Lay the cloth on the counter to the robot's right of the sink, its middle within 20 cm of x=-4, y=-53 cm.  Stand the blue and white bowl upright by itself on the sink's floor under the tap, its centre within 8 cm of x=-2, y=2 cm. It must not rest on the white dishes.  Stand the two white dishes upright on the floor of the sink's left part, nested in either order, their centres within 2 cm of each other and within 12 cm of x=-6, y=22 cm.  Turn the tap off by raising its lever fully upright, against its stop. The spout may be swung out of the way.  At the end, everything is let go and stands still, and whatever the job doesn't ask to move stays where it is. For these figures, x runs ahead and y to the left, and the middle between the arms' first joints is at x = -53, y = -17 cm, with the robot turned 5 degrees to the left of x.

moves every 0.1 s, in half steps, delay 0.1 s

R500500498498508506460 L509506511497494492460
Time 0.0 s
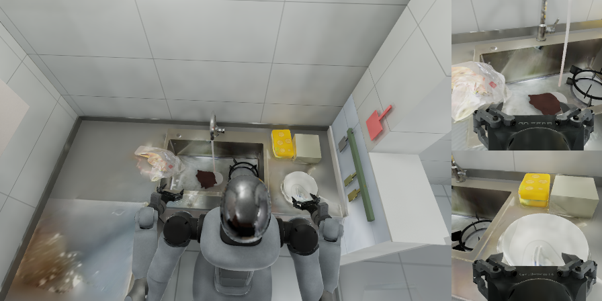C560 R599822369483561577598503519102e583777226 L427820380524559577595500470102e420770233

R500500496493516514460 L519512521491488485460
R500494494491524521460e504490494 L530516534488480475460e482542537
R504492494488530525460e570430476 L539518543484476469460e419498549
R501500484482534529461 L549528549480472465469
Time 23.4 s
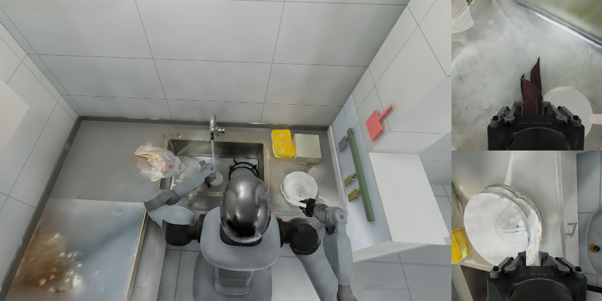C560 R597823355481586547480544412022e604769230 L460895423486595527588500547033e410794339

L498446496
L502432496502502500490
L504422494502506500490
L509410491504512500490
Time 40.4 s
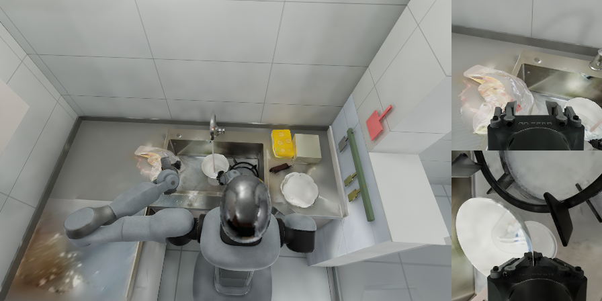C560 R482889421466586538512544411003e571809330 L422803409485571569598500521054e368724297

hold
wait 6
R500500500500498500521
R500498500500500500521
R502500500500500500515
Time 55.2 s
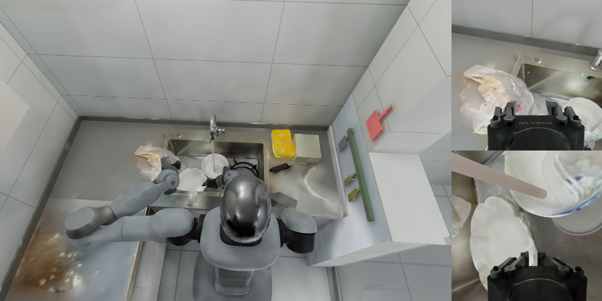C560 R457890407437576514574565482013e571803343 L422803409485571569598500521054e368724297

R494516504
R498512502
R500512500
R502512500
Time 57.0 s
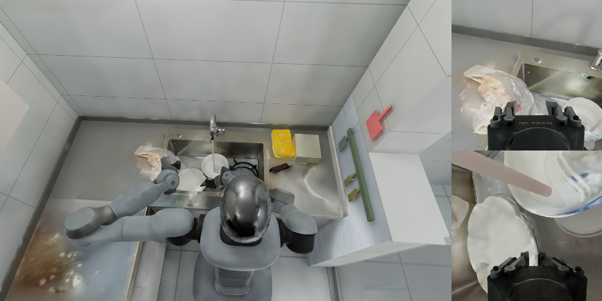C560 R455892408437577514575564483013e569800347 L422803409485571569598500521054e368724297

hold
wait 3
R498500500500500502518
R498500500500500502518
R498498500500500500514
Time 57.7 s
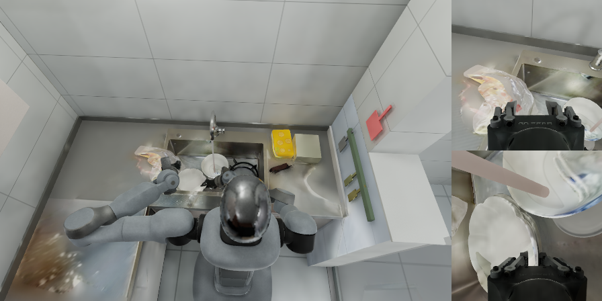C560 R455893408437577514575564483015e570800347 L422803409485571569598500521054e368724297

hold
R496498500
R496498502
hold
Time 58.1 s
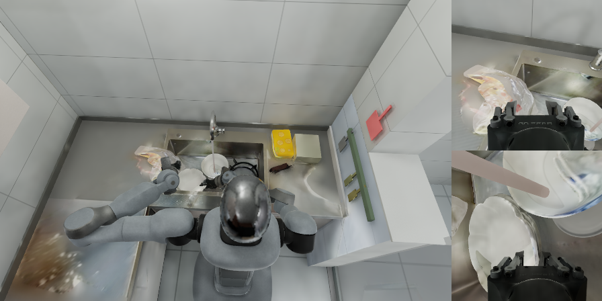C560 R455893408437577514575564483029e570800347 L422803409485571569598500521054e368724297

hold
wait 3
R506492498
R514484497
R524472496
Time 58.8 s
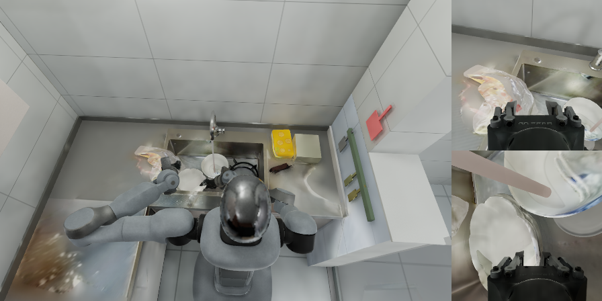C560 R456892408438577514575564483029e571800347 L422803409485571569598500521054e368724297

R528466494
R536450494504498502500
R542440495508498503500e574484501
R556426502514496501500e586476497
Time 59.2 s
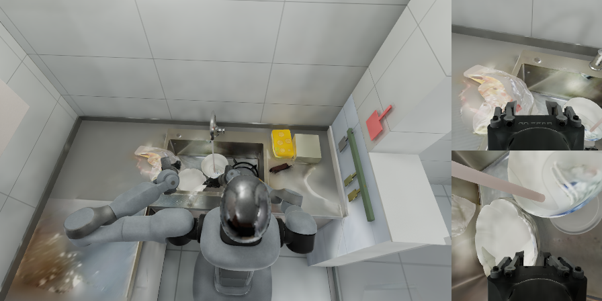C560 R463884407437576515575565484029e581799346 L422803409485571569598500521054e368724297

R560416504522490499500
R565404516530488500500
R569396524536484498500
R564394540542478495500
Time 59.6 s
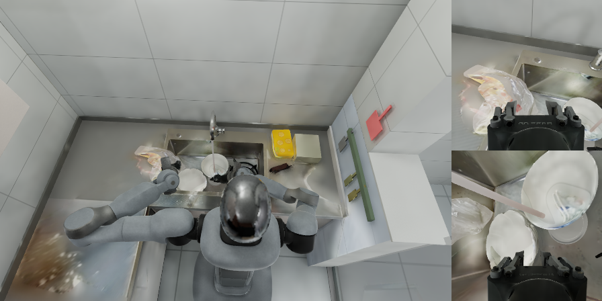C560 R476866410437573524576565500029e599792345 L422803409485571569598500521054e368724297

R559398548547474491500
R552402561551472487500e553446513
R550408571555468483500e545442519
R539412581553468481500
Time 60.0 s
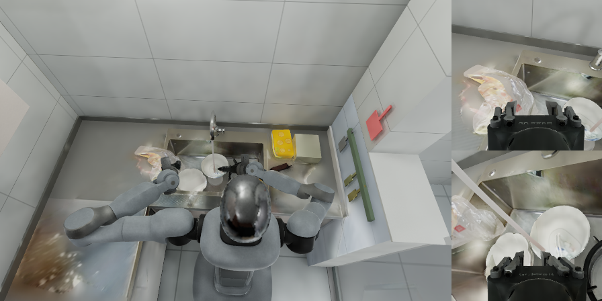C560 R487846422436567538577552538029e612781348 L422803409485571569598500521054e368724297

R538418589551470479500
R524426594547472479500
R520436601543476479500
R504450592535482482500
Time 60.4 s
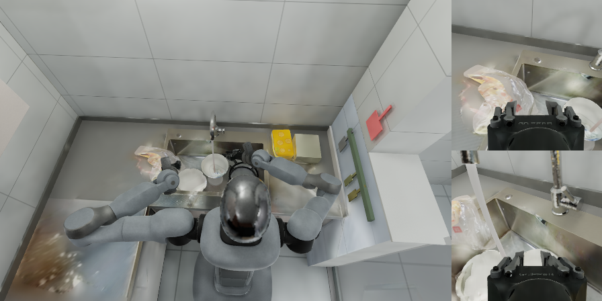C560 R493828440436560547570521569029e616769355 L422803409485571569598500521054e368724297

R499464582527488486500
R497480554517492489500
R500488536510496493500
R499498514504496496500
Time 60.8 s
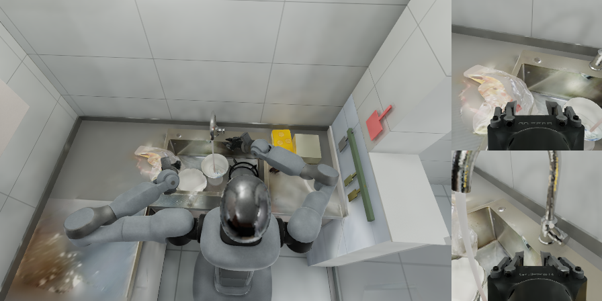C560 R493821455437557552565502576029e612762362 L422803409485571569598500521054e368724297

R500502504e497488508
Re500490504
hold
R500504498
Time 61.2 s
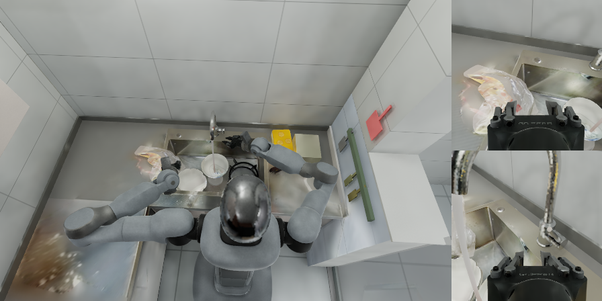C560 R492820456437557552564500577029e611760363 L422803409485571569598500521054e368724297

R500504498
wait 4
R487504517500500500471
R476506537500500500471
R471506552500500500482
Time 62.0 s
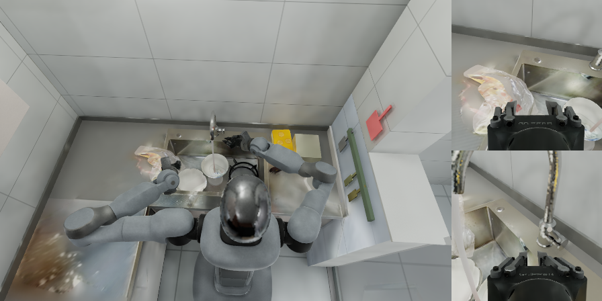C560 R491822458437557552564501577009e609761365 L422803409485571569598500521054e368724297

R474504562
R486502563
R496498560
R506496561
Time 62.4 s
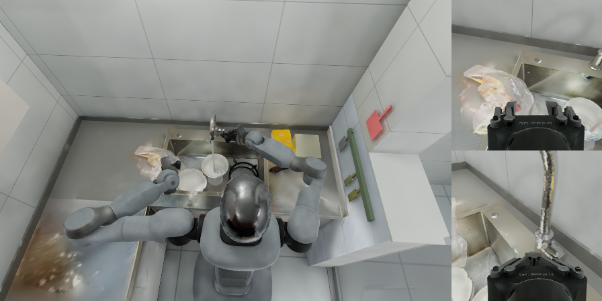C560 R485822469436557551563501577000e599760370 L422803409485571569598500521054e368724297

R506496559
R510494559
R508492557
R509492545
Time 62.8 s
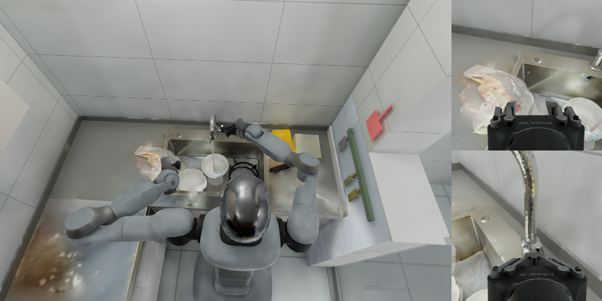C560 R486822479436558551563501578000e592758374 L422803409485571569598500521054e368724297

R508494533
R507496518
R507496512
R509494513
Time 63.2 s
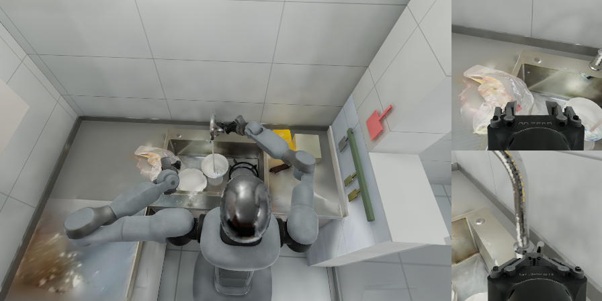C560 R485822483436558551563502578000e588757376 L422803409485571569598500521054e368724297

R509494513
R509494513
R509494511
R509494513
R509494513
R516492493
R524488475
R530488440
R525488415500500502500
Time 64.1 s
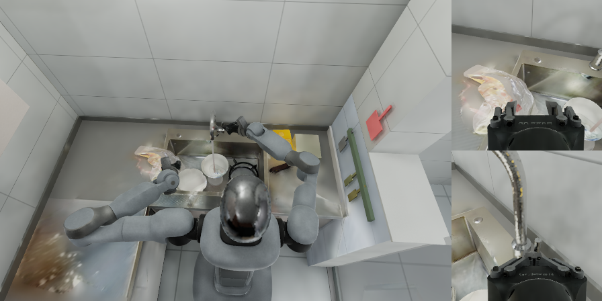C560 R489821480438558553564500577000e594757373 L422803409485571569598500521054e368724297

R527486395500502502500
R529482384500504502500
R523480385498504502500
R521480395498504502500
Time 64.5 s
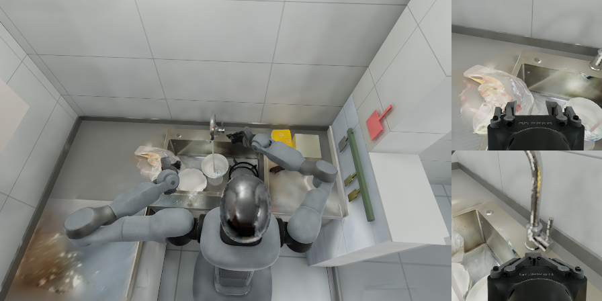C560 R497819461440558555568500574000e611759364 L422803409485571569598500521054e368724297

R511482425
R507490448500500500500
R504494476
R501496490
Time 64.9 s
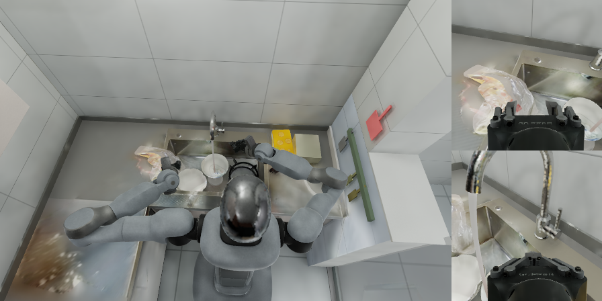C560 R499816448441558556569500572000e619760357 L422803409485571569598500521054e368724297

hold
hold
hold
hold
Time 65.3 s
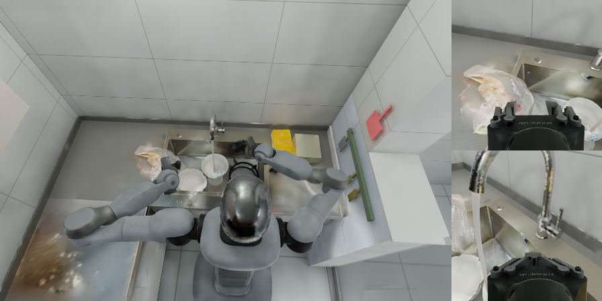C560 R499816447441558556569500573000e620760356 L422803409485571569598500521054e368724297

hold
hold
hold
hold
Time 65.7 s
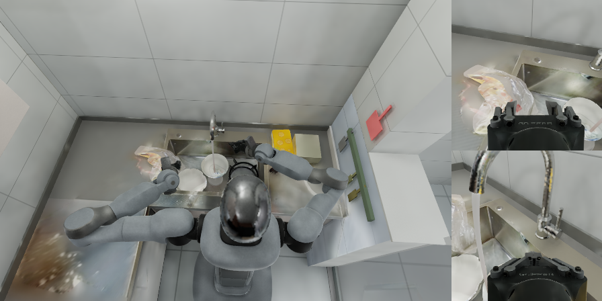C560 R500816447441558556569500573000e620760356 L422803409485571569598500521054e368724297

hold
hold
hold
hold
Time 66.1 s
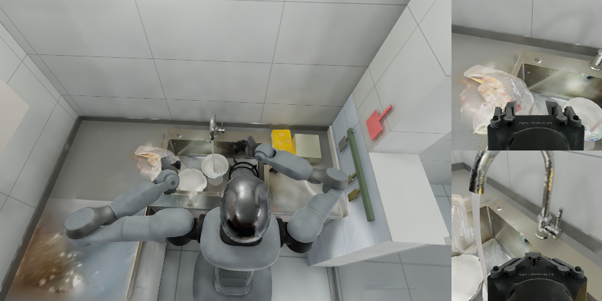C560 R500816447441558556569500573000e620760356 L422803409485571569598500521054e368724297

done
